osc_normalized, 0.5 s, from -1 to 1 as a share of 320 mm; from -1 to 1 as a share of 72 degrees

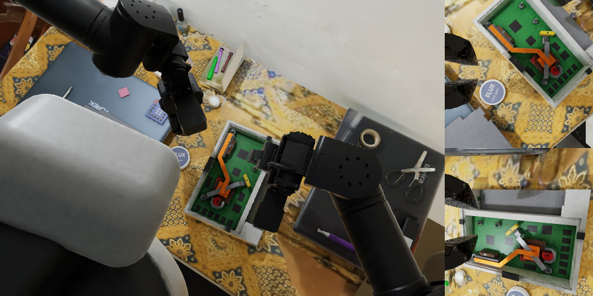R 378 -80 104, 16 23 -96, -31 93 17, 38. L 338 111 102, -12 -18 -98, -84 55 0, 20. Camera 110 -155 977, 26 19 -95, 60 -80 0

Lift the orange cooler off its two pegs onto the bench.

[-0.131, 0.190, -0.042, -0.035, -0.159, 0.447, 0.46, -0.002, -0.001, 0.001, -0.001, 0.002, -0.001, 0.57]
